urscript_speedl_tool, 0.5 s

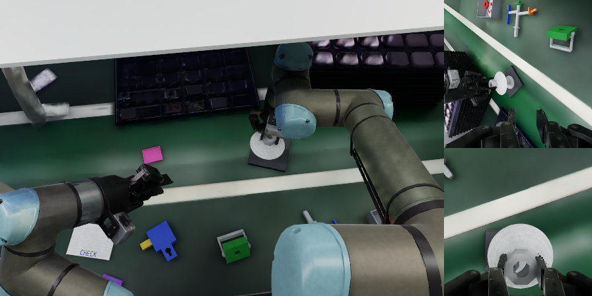R 132 895 464, -6 100 -8, -97 -3 24, 37. L -129 729 264, 57 71 42, -57 71 -42, 29. Camera 1024, 0 90 43, 100 0 0

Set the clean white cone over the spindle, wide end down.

speedl(in_tool([-0.019, -0.011, -0.010, 0.03, -0.10, -0.02]), a=5) # right
rq_move(176) # right
speedl(in_tool([0.000, 0.000, 0.000, 0.00, 0.00, 0.00]), a=5) # left
rq_move(171) # left
